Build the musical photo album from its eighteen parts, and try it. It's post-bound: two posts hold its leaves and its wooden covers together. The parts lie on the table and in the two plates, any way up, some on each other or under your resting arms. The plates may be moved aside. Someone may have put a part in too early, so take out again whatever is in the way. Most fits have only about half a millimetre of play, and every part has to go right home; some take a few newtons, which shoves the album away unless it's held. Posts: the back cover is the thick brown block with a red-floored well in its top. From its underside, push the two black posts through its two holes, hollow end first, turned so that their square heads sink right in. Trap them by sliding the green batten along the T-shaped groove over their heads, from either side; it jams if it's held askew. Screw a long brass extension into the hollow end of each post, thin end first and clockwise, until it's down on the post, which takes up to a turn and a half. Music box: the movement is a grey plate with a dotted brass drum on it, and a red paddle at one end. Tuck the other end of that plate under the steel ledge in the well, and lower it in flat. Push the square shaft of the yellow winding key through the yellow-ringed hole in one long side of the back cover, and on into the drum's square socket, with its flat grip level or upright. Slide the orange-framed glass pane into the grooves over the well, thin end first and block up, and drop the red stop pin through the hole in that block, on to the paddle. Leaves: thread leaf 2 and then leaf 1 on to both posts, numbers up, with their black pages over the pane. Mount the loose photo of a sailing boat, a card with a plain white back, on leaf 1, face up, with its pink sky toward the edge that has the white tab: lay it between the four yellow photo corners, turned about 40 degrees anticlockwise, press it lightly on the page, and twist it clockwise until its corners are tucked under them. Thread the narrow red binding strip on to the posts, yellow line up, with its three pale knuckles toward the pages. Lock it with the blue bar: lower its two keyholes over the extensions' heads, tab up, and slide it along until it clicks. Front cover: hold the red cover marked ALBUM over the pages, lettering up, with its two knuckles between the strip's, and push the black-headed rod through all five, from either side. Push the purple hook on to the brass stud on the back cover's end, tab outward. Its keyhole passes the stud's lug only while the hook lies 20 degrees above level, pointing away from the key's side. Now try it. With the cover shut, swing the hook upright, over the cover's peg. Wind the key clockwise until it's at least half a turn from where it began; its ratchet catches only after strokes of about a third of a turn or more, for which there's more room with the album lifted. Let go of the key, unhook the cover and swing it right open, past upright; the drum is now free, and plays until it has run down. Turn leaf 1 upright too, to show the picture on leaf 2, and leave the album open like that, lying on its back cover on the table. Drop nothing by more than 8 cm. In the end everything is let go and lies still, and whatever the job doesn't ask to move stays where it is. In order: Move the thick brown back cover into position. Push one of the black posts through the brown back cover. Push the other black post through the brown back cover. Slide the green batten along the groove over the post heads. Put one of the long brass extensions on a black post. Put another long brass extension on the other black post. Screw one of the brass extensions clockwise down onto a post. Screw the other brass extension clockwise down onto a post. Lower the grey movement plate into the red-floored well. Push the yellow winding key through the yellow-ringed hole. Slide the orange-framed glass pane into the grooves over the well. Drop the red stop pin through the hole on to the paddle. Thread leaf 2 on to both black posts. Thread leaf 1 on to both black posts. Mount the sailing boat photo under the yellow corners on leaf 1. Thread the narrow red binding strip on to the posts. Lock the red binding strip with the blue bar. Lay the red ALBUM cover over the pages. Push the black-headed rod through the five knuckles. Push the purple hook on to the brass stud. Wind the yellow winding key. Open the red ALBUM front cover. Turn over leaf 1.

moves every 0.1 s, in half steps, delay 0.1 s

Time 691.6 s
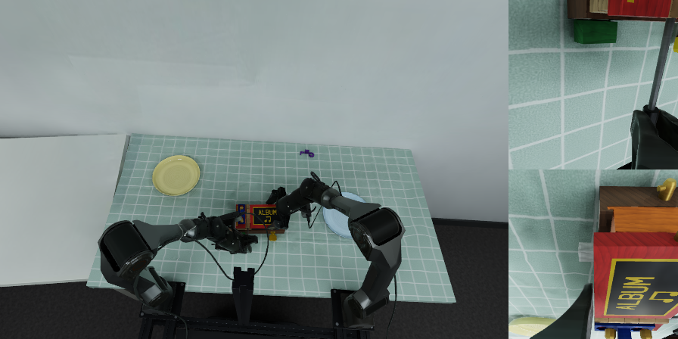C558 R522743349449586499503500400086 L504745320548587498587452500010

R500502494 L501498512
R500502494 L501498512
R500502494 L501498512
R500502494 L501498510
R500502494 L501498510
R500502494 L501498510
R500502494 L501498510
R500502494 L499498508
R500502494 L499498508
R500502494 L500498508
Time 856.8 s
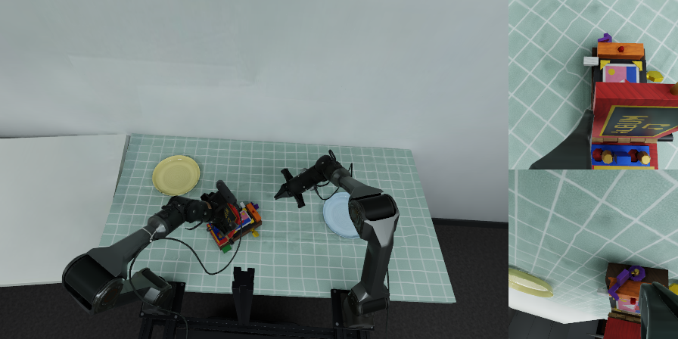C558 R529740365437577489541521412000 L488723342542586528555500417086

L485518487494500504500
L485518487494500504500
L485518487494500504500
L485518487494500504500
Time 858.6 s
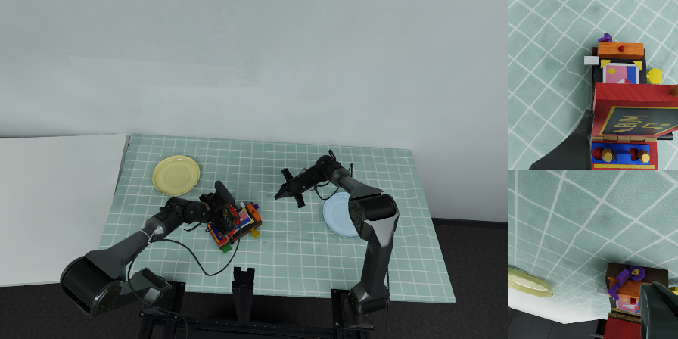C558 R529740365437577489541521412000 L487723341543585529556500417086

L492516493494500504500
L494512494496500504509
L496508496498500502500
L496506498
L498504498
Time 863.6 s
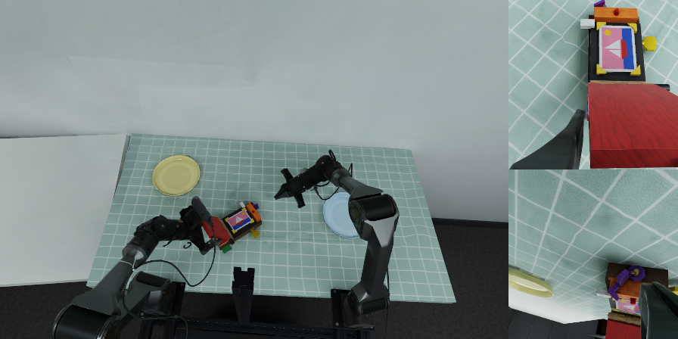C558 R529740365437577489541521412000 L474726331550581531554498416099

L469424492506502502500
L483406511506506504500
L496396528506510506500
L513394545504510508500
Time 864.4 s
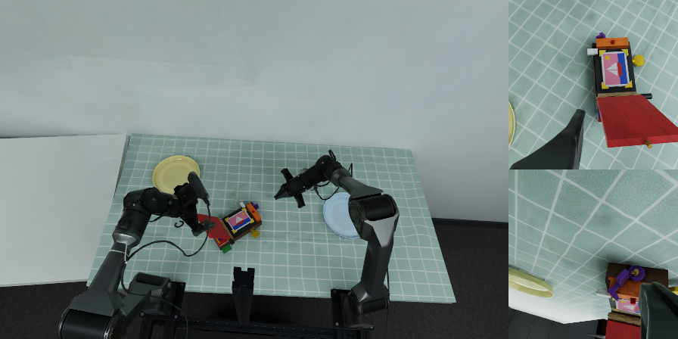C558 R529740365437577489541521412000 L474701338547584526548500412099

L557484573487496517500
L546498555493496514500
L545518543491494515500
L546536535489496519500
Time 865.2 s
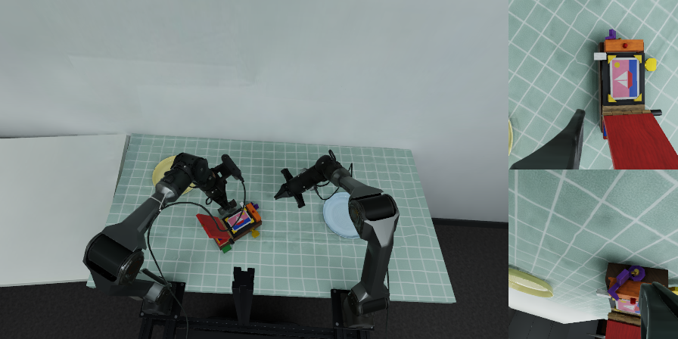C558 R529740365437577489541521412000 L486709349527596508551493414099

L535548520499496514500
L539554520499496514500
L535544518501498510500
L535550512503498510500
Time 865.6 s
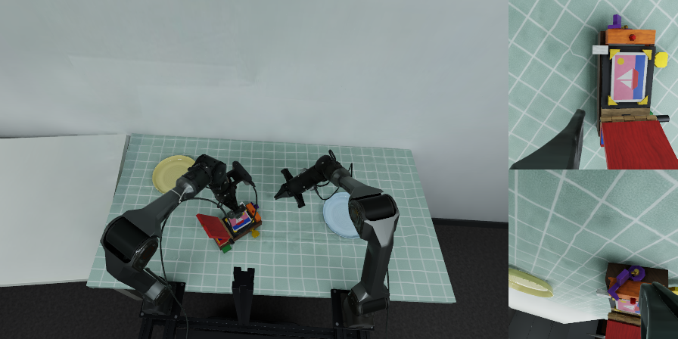C558 R529740365437577489541521412000 L490720349516599502554493416099

L533554508503500512500
L530550506503500510500
L522552503501500510500
L518546501502500508500
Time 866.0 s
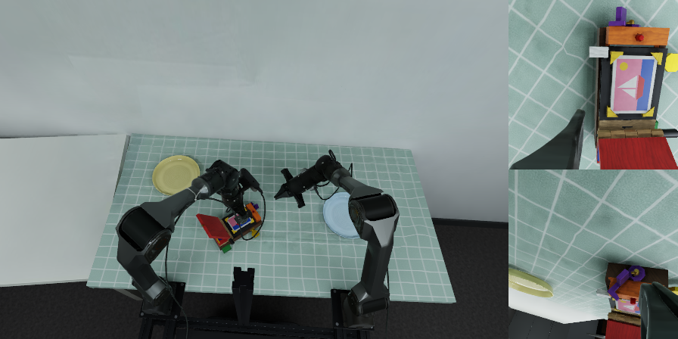C558 R529740365437577489541521412000 L493730348507600498555495417099

L518542501502502508500
L518528503
L516522505504502502500
L514518503504502502500
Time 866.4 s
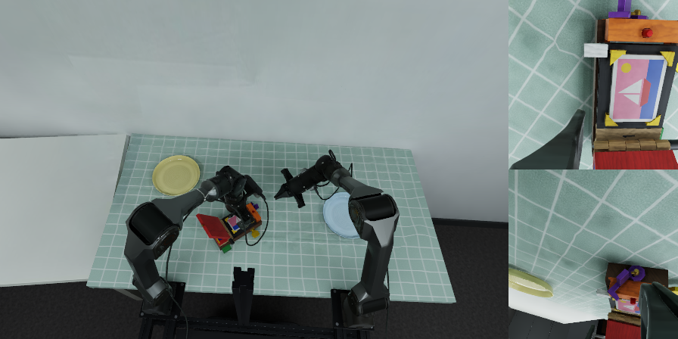C558 R529740365437577489541521412000 L494736347502600496555496417099

L514518503
L514514505
L514512505506502500500
L514512505504502502500
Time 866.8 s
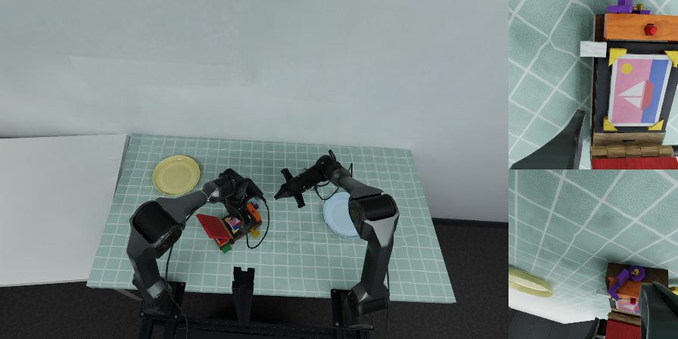C558 R529740365437577489541521412000 L494739346500600496556496417099

L514510505
L514510505
L514506507506502498500
L514506507506502498500
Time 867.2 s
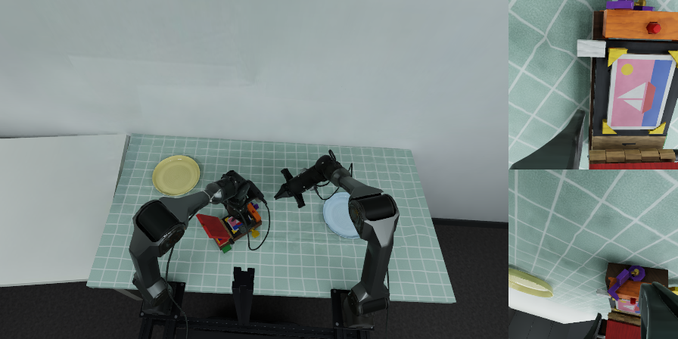C558 R529740365437577489541521412000 L494741345498600495556497417099

L512504507506502498500
L512502507506502498500
L515500509506504498500
L515500509506504498500
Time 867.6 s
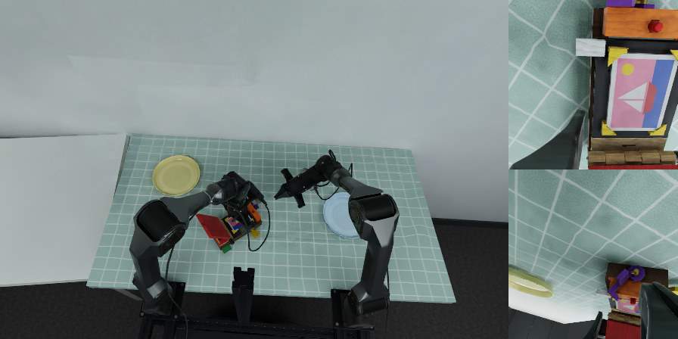C558 R529740365437577489541521412000 L493741345497600495556497417099

L515500509506504496500
L515498509506502496500
L515498509506502496500
L515498511506502496500
L515498509506502496500
L515498509506502496500
L515498511506502496500
L515498511506502496500
L515498509506502496500
L515498509506502496500
L513498511506504496500
L513498511506504496500
L513498511506504498500
L515498511506502496500
L515498509506502496500
L515496509506502496500
L515496511506502496500
L515496511506502496500
L515496511506502496500
L515496511506504496500
L513498511506504496500
L513496509506502496500
L513496509506502498500
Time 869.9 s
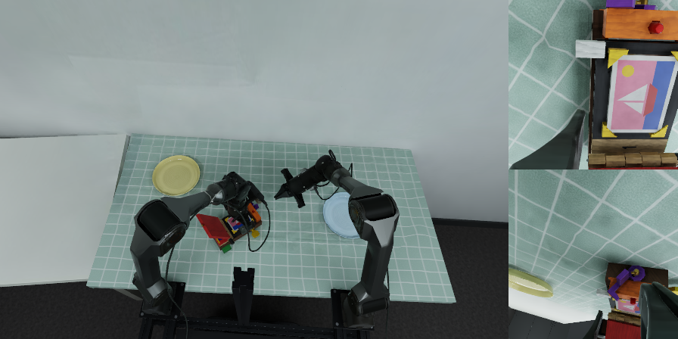C558 R529740365437577489541521412000 L494742345497600495556497417099

L512496507
L512496507
L510496507
L510496507
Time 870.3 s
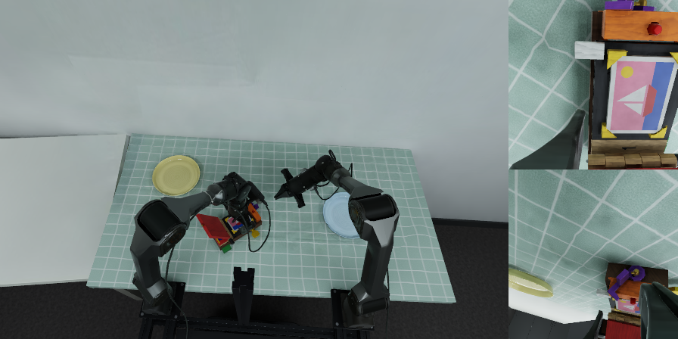C558 R529740365437577489541521412000 L494742345497600496555498417099

L510496507
L510496507
L510496507
L510498507
L508498507
L506496506
L504498506
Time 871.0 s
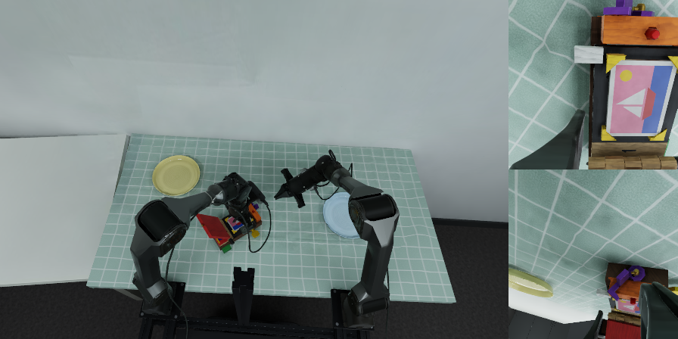C558 R529740365437577489541521412000 L495742345498600497555499416099

L504498504
L504498504
L504498504
L504498504
L504498504
L504498504
L502498504
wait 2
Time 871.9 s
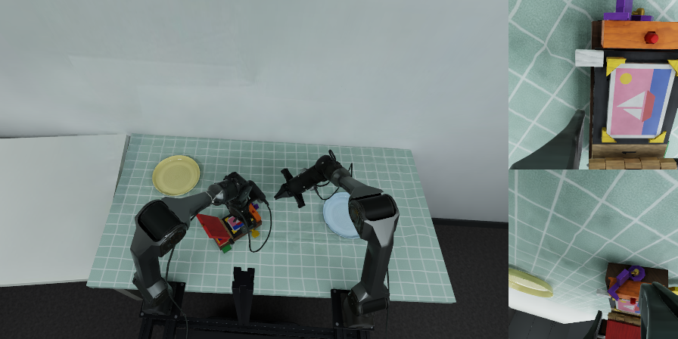C558 R529740365437577489541521412000 L495742346498600497555499416099

hold
L500512502500500500495
L500520502500500500495
L498522502
L496522500
L492524497
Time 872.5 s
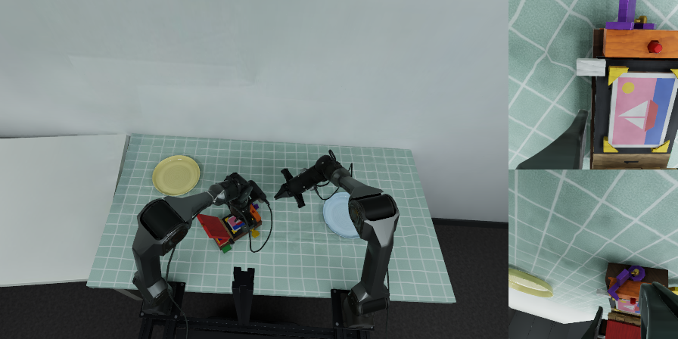C558 R529740365437577489541521412000 L496743347499600498555499416095

L492522495
L490522495
L492520497
L492518497
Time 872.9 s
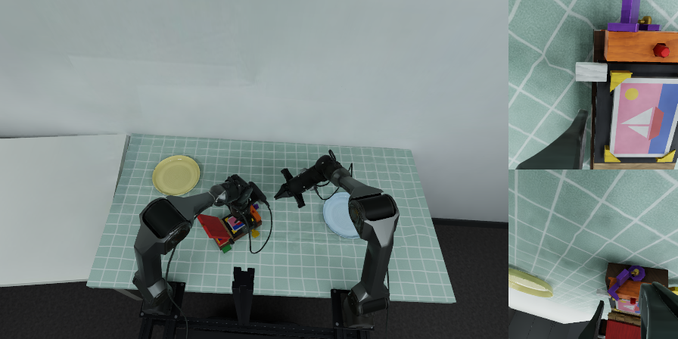C558 R529740365437577489541521412000 L496746347499600498555499416095

L490516495
L490514495
L490512495
L490510495
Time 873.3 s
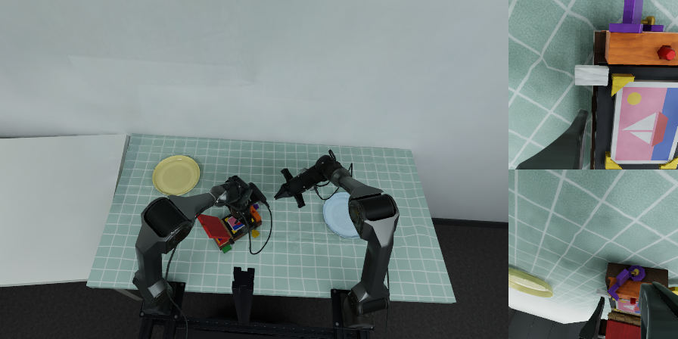C558 R529740365437577489541521412000 L496747347499600499555499416095

L490508495
L490508495
L490508495
L490506495
L490506495
L490506495
L490506495
L490506495
L492506495
L494504496
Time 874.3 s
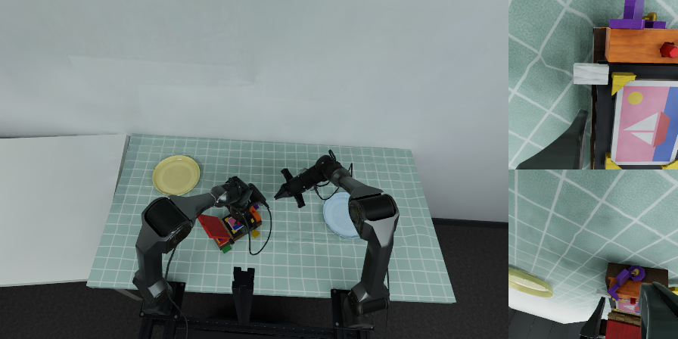C558 R529740365437577489541521412000 L496748347499600498555499416095

L496502498
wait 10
L500500500500500500495
L500500500500500500495
L500500500500500500495
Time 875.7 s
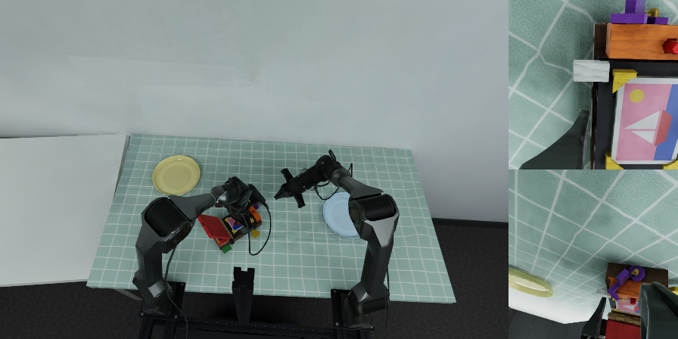C558 R529740365437577489541521412000 L495749346498600498555499417091

L500500500500500500495
L500500498500500500495
L500500500500500500495
L500500500500500500495
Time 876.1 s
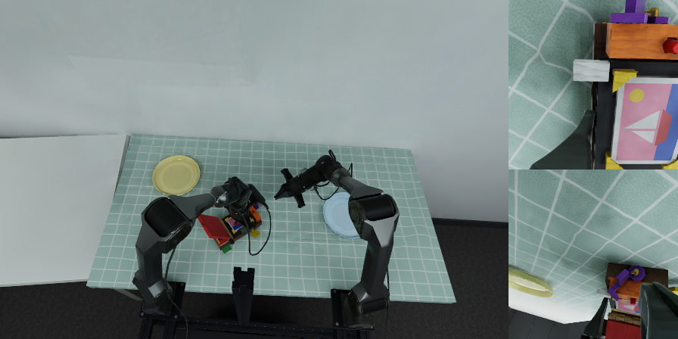C558 R529740365437577489541521412000 L495749346498600498555499417085

L502498500502500498495
L502498500502500498495
L502498500500500500495
L502498500500500500495
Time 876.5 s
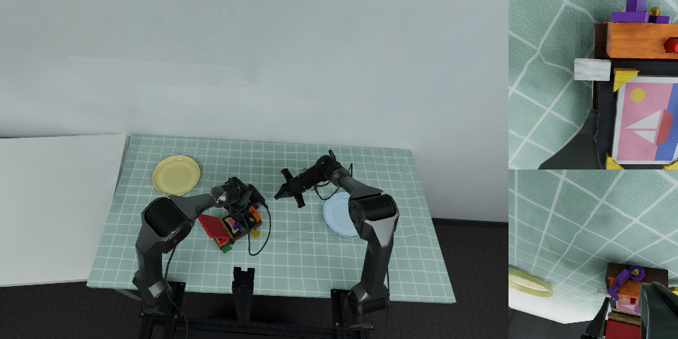C558 R529740365437577489541521412000 L495749346498600498555499417080

L502498500500500500495
L502498500500500500509
hold
hold
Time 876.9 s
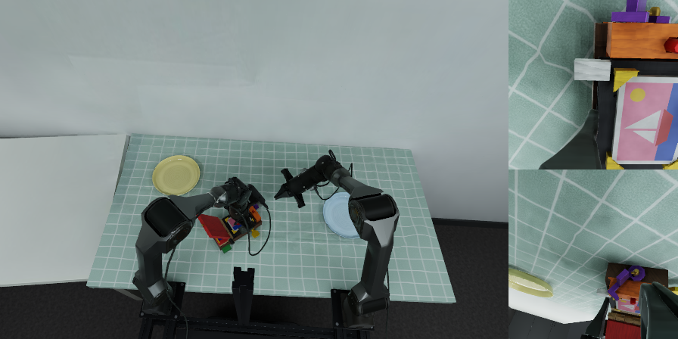C558 R529740365437577489541521412000 L495749346498600498555499417080

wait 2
L500488500
L496478500
L496470498
L494462496
L490458495
L488456493
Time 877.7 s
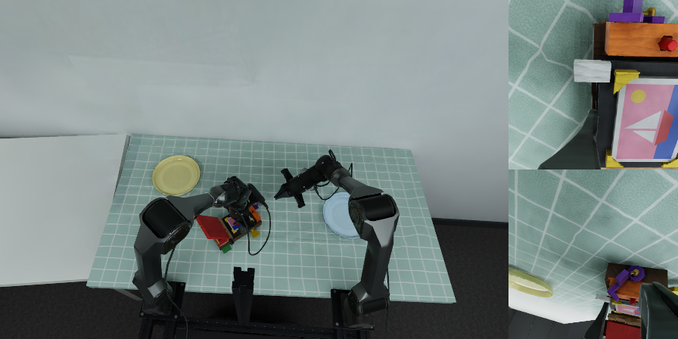C558 R529740365437577489541521412000 L495747346498600498555499417080

L488458493506500494500
L486462493509500487500
L488470493513500481500
L488478495515502477500
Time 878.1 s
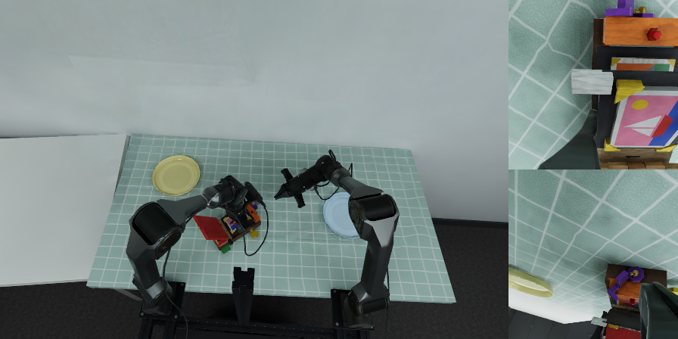C558 R529740365437577489541521412000 L493742345502600501555500416080

L492482495516500475500
L492482495516500473500
L494486494513500477500
L494488494511500481500
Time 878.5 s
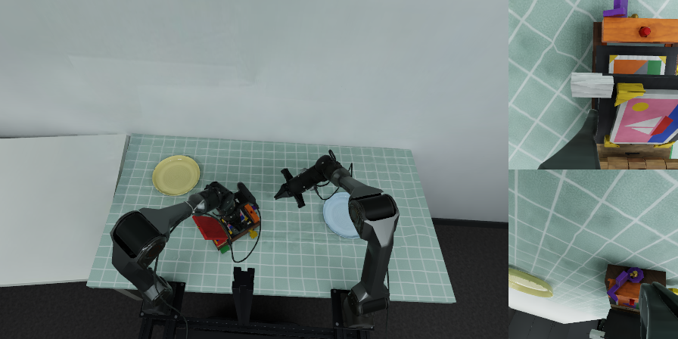C558 R529740365437577489541521412000 L492740345515598510554500416080

L496492494507500488500
L496494494505500490500
L496494496503500492500
L496496496502500494500
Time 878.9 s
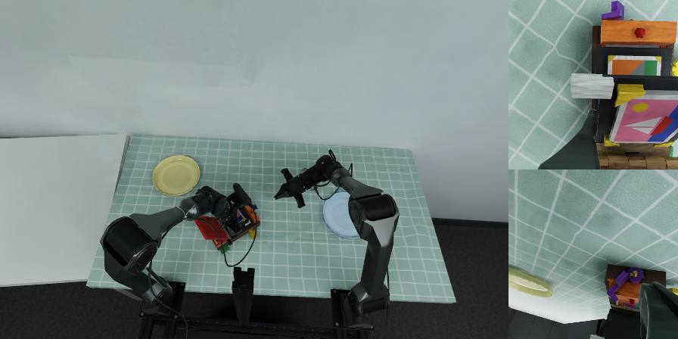C558 R529740365437577489541521412000 L491739344522597514554500416080

L498496496
L498496496
L498496496
L498496496
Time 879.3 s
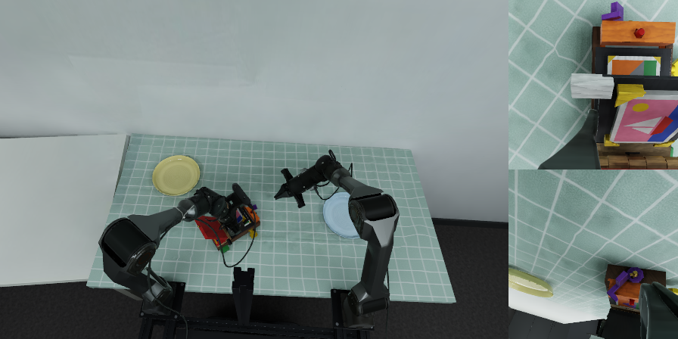C558 R529740365437577489541521412000 L491739344523596514554500416080

L498496496
L498496496
L498496498
hold
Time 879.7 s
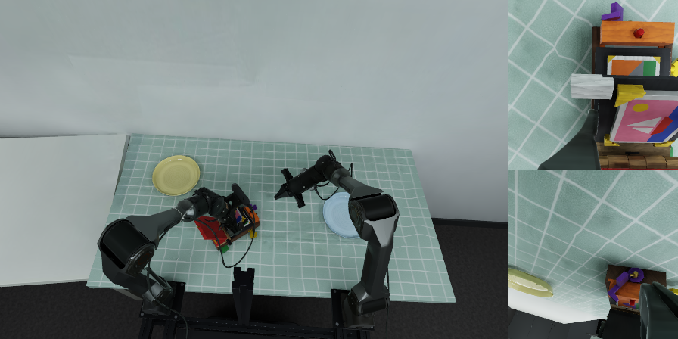C558 R529740365437577489541521412000 L491738344523596515554500416080

hold
hold
L500498500500498500517
L500500500500500500517
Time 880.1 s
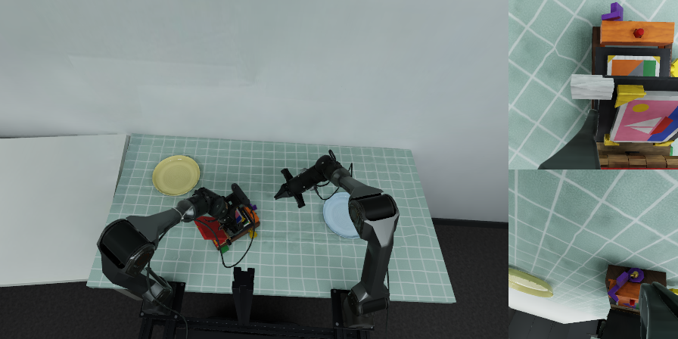C558 R529740365437577489541521412000 L491738344523596515554500416084

L502500502500500500510
L502502502
L496480496
L490458493
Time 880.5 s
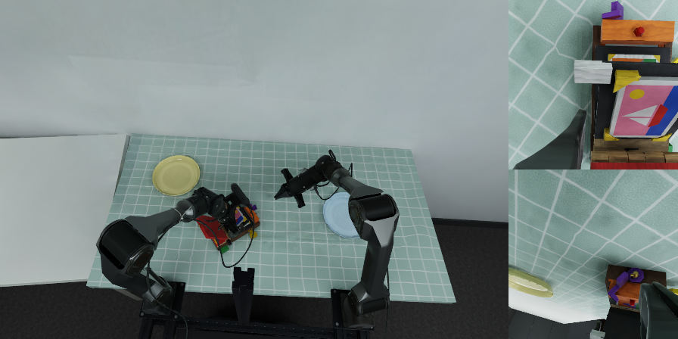C558 R529740365437577489541521412000 L490738344523596514554500416097

L485436489
L486424493
L480420499504498500500
L472420502506494500500
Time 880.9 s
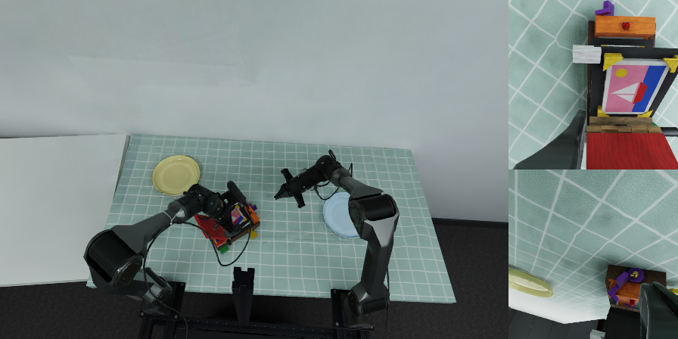C558 R529740365437577489541521412000 L488729341524596513554498416097

R483492491502498498500 L457430515508482498500
R467486482506496496500 L443438526512470497500
R471488482506496496500 L456458527510474497500
R465488478508496496500 L452460527512472495500
